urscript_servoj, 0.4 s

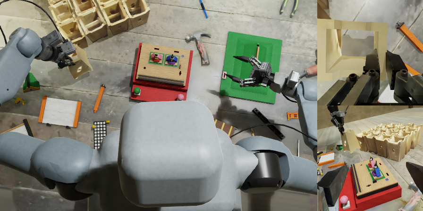R joints -77 38 21 75 48 23 -68, 369 -270 296, 43 88 -19, 89 -45 -9, 80. L joints 15 -25 45 -79 -24 26 53, 431 355 195, 5 -29 -95, -90 -43 9, 9. Camera 13 18 1544, 17 -1 -99, -3 -100 0
servoj([-1.3458, 0.6633, 0.3618, 1.3009, 0.8293, 0.4014, -1.1885]) # right
rq_move(53) # right
servoj([0.2620, -0.4339, 0.7850, -1.3739, -0.4117, 0.4587, 0.9250]) # left
rq_move(231) # left

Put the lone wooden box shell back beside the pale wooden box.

rq_move(54) # right
servoj([0.3066, -0.4760, 0.8036, -1.2423, -0.4049, 0.3696, 0.8970]) # left
rq_move(255) # left
